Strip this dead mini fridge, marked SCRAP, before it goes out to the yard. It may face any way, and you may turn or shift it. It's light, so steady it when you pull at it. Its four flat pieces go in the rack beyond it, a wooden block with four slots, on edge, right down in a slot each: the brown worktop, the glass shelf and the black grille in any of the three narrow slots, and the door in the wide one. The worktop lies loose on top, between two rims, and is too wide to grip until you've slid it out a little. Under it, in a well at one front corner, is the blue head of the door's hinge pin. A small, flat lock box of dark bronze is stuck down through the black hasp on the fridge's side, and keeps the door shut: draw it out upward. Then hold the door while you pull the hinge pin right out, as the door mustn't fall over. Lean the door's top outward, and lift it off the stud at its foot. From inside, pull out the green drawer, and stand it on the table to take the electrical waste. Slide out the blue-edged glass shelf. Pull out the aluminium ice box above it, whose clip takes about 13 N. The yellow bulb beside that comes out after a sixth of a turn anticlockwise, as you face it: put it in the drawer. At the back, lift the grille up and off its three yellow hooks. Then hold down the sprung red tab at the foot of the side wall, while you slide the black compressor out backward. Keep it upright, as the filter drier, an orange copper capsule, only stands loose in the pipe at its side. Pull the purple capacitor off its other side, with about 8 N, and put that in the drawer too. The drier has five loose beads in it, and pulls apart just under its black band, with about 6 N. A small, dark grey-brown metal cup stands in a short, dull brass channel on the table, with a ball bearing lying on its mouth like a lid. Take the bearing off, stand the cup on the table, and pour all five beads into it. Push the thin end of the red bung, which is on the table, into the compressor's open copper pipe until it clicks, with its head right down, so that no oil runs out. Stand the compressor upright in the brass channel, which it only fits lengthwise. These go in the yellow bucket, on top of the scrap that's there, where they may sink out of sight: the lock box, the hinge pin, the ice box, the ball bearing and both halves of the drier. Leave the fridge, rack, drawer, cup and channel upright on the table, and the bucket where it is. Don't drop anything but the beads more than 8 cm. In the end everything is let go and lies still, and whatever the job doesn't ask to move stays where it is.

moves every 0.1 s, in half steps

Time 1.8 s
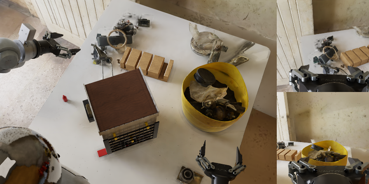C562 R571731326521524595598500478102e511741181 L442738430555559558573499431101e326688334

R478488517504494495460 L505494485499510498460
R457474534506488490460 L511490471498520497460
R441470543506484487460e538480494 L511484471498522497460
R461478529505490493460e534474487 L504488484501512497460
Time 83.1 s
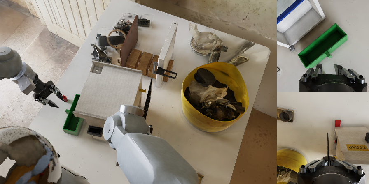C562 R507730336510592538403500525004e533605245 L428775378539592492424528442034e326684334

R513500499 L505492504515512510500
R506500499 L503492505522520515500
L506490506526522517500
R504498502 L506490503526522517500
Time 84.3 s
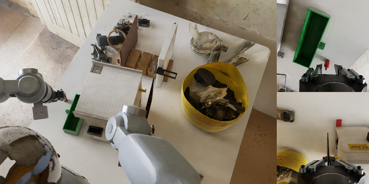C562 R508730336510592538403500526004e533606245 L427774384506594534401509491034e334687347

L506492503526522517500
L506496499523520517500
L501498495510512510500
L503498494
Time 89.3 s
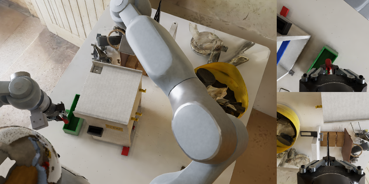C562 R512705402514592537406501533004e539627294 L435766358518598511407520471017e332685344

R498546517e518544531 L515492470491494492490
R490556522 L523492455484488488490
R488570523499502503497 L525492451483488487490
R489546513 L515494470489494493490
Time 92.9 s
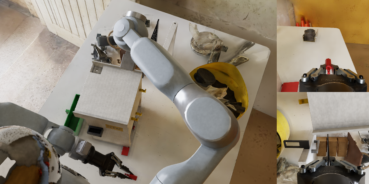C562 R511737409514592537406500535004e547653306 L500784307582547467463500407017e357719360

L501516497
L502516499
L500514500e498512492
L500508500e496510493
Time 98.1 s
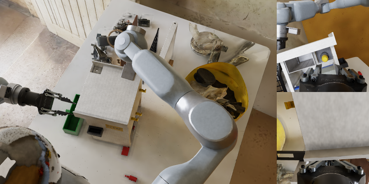C562 R512751409514592538407500536004e550665309 L450740358597502475476533409036e322690324

L501492513
L500494509
L500496504
L500498504e499516494
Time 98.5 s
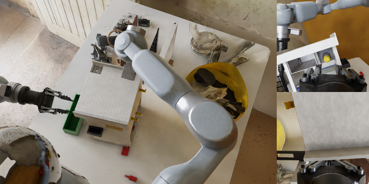C562 R512751409514592538407500536004e550665309 L451739359597501475476534409036e322692324

L501498502e498516492
hold
hold
hold
R500500500500500500514
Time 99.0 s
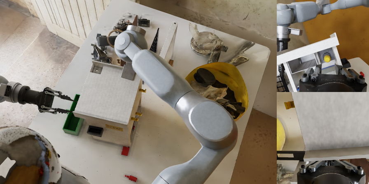C562 R512751409514592538407500536005e550665309 L451739360597501475476534409036e322693323

R500500500500500500513
R502502499500500500509
R502502499
hold
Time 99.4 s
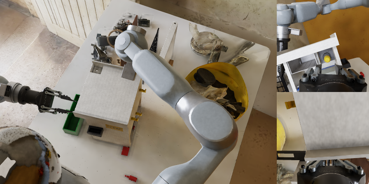C562 R512750409514592538407500536015e551664308 L451739359597501475476534409036e322694323

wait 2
R493458483
R487416466
R489384472506492499485
R491384475509484500485
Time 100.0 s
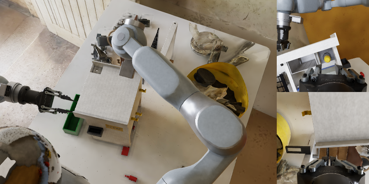C562 R510735403513591539405500532004e553656303 L451739359597501475476534409036e322694323

R486392467509480500492e513422442
R478396457511478499500e510420437
R476428449509478495500
R467460445507478496500
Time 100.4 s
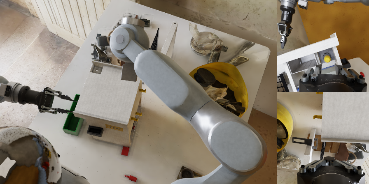C562 R506717395507588546402499518000e557645291 L451739359597501475477534409036e322694323

R457468444506478499500
R474476467504486500500
R474490467506486499500
R463498452506482499500e513486463
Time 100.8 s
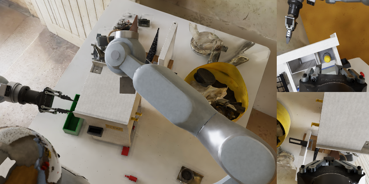C562 R499714386501586550400498506000e560643285 L451739359597501475477534409036e322694323

R453498437507478500500e513482458
R477500460505488497500
R481508458503488498500
R472506447506482499500
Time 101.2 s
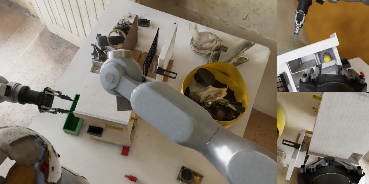C562 R493714377496584554400499494000e563642278 L451739359597501475477534409036e322694323

R464504437506480499500
R473500458503486498500e506490471
R485516474503490498500e503494482
R498532480503494498500
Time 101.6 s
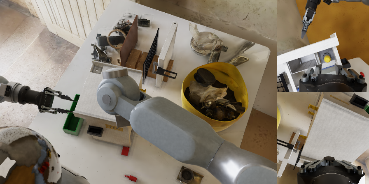C562 R488715370491582557401500484000e565642273 L451739359597501475477534409036e322694323

R497542474500494500500
R497528483
R500524493e497494499
R502524499e494492501
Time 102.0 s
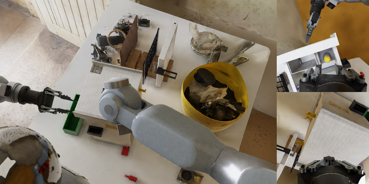C562 R487720367489581557402499482000e566644272 L451739359597501475477534409036e322694323

R503518498
R502514496
R502516499
R502520496
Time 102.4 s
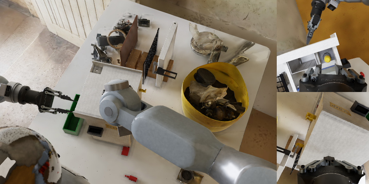C562 R487722367489581557402500482000e566644273 L451739359597501475477534409036e322694323

R502520492
R502518492e496492498
R503522489e496490498
R505520488
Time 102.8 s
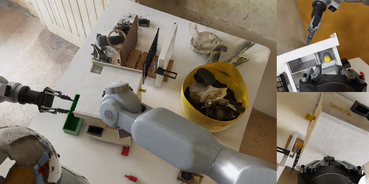C562 R487723367489580559402500482000e566643272 L451739359597501475477534409036e322693324

R503520489
R503520489
R503520489
R503520489
R503520489
R503520489
R503520489
R503520489
R503520489
R503520489
R503520489
R503520489
R503520489 L528500493
R503520489 L557500483500502500500
R503520489 L552498477
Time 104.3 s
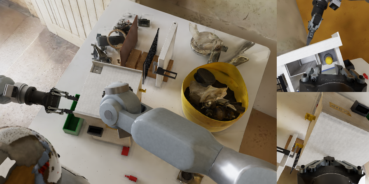C562 R487723367489580559402500482000e566643272 L458738358597500475477534409036e324692329

R503520489 L542502481e508526514
R503520489 L545502481e499590470
R503520489 L546500480
R503520489 L540494486
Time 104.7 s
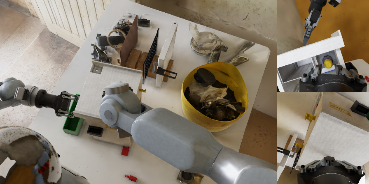C562 R487723367489580559402500482000e566643272 L467739355597501475476534409036e325703327

R503520489 L521496493501502497464e507556480
R503520489 L505498497501502497464e503534482
R503520489 L499500503500498500476
R503520489 L499500503501500502477
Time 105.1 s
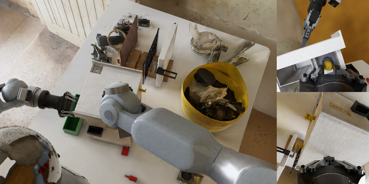C562 R487723367489580559402500482000e566643272 L469739355597500474476534409024e326709325

R503520489 L500500500500500500477
R503520489 L498500501500500500478
R503520489 L498502501484500504490
R503520489 L498500501470500508490
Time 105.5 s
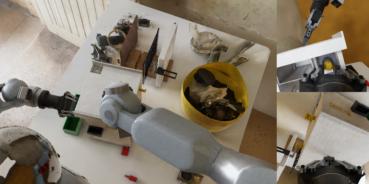C562 R487723367489580559402500482000e566643272 L469738355597500474475526407023e326709325

R503520489 L500502500467500510490e502532480
R503520489 L500502500467500510490e503546468
R503520489 L498500501464500509490
R503520489 L498500501464500509490
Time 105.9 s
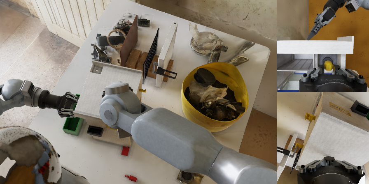C562 R487723367489580559402500482000e566643272 L469738355597500474474499403023e326714322

R503520489 L498500501467500510490e504524484
R503520489 L497502499467500510490e505534476
R505520488 L498500501466500508490
R503520489 L500500500466500508490
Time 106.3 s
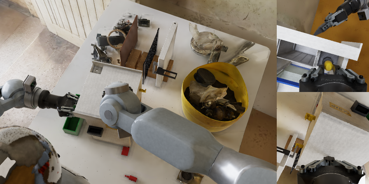C562 R487723367489580559402500482000e566643272 L469739355597500474475472407023e327717320

R503520489 L498500501466500508490e503514489
R503520489 L498502501465500511490e504522484
R503520489 L498500501464500509490
R503520489 L498500501466500508490
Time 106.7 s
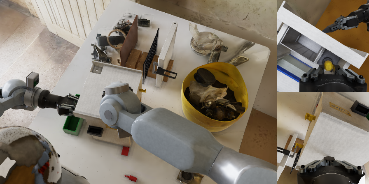C562 R487723367489580559402500482000e566643272 L469738355597500474478447418023e327719318

R503520489 L500502500467500510490
R503520489 L500502500467500510490e501506495
R503520489 L500500500490500503490e503516489
R503520489 L498500501514500497490
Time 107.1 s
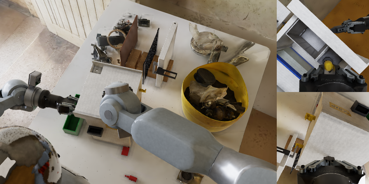C562 R487723367489580559402500482000e566643272 L469739355597500474480436426023e327720318

R503520489 L488500502512500498490
R503520489 L478502506
R503520489 L462502510
R503520489 L455502514
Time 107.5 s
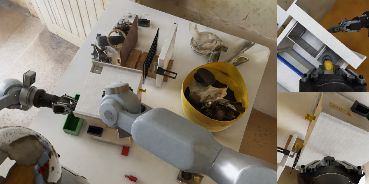C562 R487723367489580559402500482000e566643272 L463739356596500474479438424023e326717316

R505520488 L466500513
R503520489 L474500510
R503520489 L474500508
R503520489 L475500509
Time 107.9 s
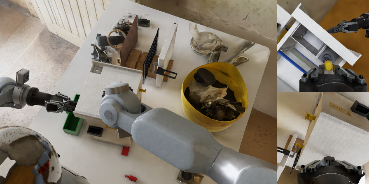C562 R487723367489580559402500482000e566643272 L458739357597500474480438424023e324714314

R503520489 L479500507
R503520489 L482502505
R503520489 L485502506
R503520489 L485500506
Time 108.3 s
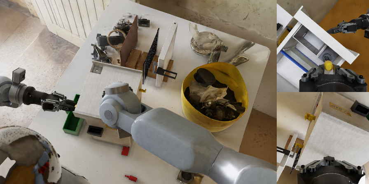C562 R487723367489580559402500482000e566643272 L454739358597500474480438424023e324713313

R503520489 L484500504
R503520489 L489502504
R503520489 L495502503
R503520489
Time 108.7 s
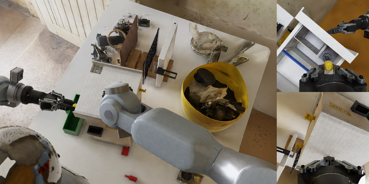C562 R487723367489580559402500482000e566643272 L453739359597500474480438424023e323713313

R503520489
R503520489
R503520489
R503520489
R503520489
R503520489
R503520489
R503520489
R503520489
R505520488
R503520489
R503520489 L497512506510496510490
R503520489 L492524514524494521490
R503520489 L493520516528494525490
R503520489 L495520515527494526490
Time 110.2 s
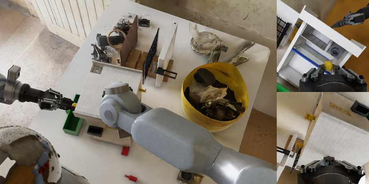C562 R487723367489580559402500482000e566643272 L451744362596520480492449414023e322709310

R503520489 L494520513526494525490e491476489
R503520489 L494522513526494525490e491474489
R503520489 L496522514527496526490
R503520489 L495520512527494526490
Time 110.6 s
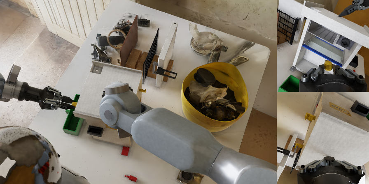C562 R487723367489580559402500482000e566643272 L449750366591541490505467406023e320705308

R503520489 L494520513526494525490
R503520489 L495522512526494525490e493472495
R503520489 L494522513527494526490e492464502
R503520489 L496522509527496526490
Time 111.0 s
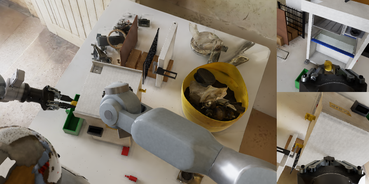C562 R487723367489580559402500482000e566643272 L447756370581559505515488402023e319701306

R503520489 L495522512526496525490
R503520489 L494522510526496525490
R503520489 L494522510527494526490e497462518
R503520489 L496522509527494526490e499454531
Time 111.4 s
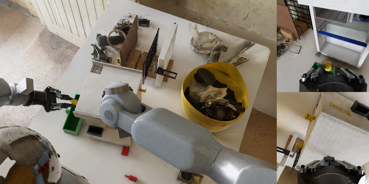C562 R487723367489580559402500482000e566643272 L444761374567571522520511403023e319697309

R503520489 L497522506526496525490
R503520489 L495522507526496525490
R503520489 L498536501518498520490e509466552
R503520489 L501542497510500513490e512464553
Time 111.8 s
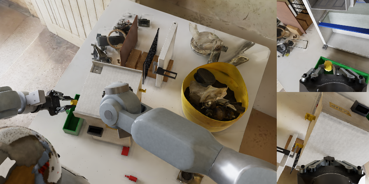C562 R487723367489580559402500482000e566643272 L443767377554576536520530407023e320691317

R503520489 L499540498505498509490
R503520489 L500522500
R503520489 L498520497
R503520489 L498520501
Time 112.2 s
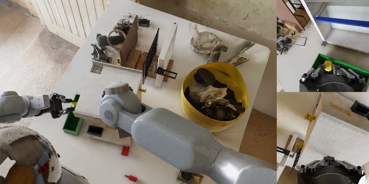C562 R487723367489580559402500482000e566643272 L443772377552577537520532407023e321688323

R505520488 L497522499
R503520489 L498518501
R503520489 L500516500e505488518
R503520489 L498516501e505488518
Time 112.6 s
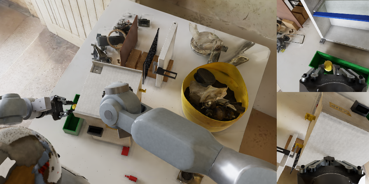C562 R487723367489580559402500482000e566643272 L443776377552577537520531407023e322686326

R503520489 L498514501
R503520489 L498512501
R503520489 L500508500501500502514
R503520489 L500504500500500500514
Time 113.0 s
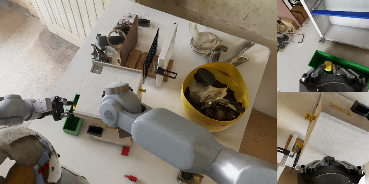C562 R487723367489580559402500482000e566643272 L443778377552577537519532407028e323686327

R503520489 L497502499500500500512
R503520489
R503520489
R503520489
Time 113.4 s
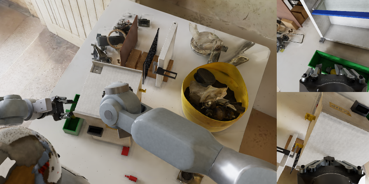C562 R487723367489580559402500482000e566643272 L443778377552577538519532407036e323686327

R503520489
R503520489
R503520489
R503520489
R503520489
R503520489
R503520489
R503520489
R503520489
R503520489
R505520488
R505520488
R503520489
R503520489
R503520489 L491456492
R503520489 L479410484
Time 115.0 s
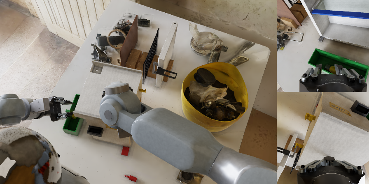C562 R487723367489580559402500482000e566643272 L441773375551578536519531407036e321686321

R503520489 L496414493517508493488
R503520489 L510448497529516490488e487480441
R503520489 L512482489527518491492e492468466
R503520489 L515488494530520492500
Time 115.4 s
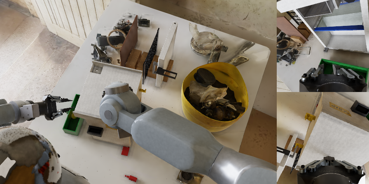C562 R487723367489580559402500482000e566643272 L442763374560566544511548413025e318684308

R503520489 L513496490528520493500
R503520489 L512496493527518491500
R503520489 L510498494527518491500
R503520489 L509500495528518493500
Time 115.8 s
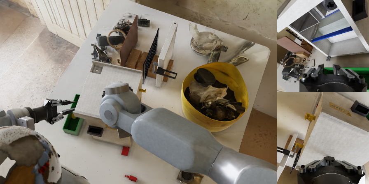C562 R487723367489580559402500482000e566643272 L446761372571552548502566425025e317681306

R503520489 L509500495528518493500
R505520488 L511500496528518493500e506486531
R503520489 L511500496528518493500e507490540
R503520489 L513498495528520493500
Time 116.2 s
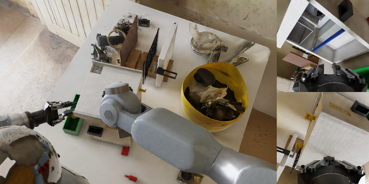C562 R487723367489580559402500482000e566643272 L449759371580537547497581442025e318679312

R503520489 L510500494528520493500
R503520489 L510500497528520493500
R503520489 L510502497528520493500
R503520489 L511500496528520493500
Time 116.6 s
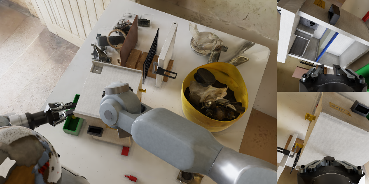C562 R487723367489580559402500482000e566643272 L452758370589522541495592462025e320681320

R505520488 L510502494528520493500
R503520489 L511500496528518493500
R503520489 L510502497528518493500
R503520489 L510500497528518493500
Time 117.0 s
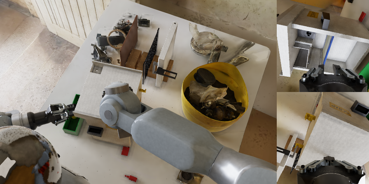C562 R487723367489580559402500482000e566643272 L454756368595508531497599484025e324683330

R503520489 L505504501517512497500
R503520489 L507502500517512497500
R503520489 L511494496526516492500
R503520489 L507500500518512495500
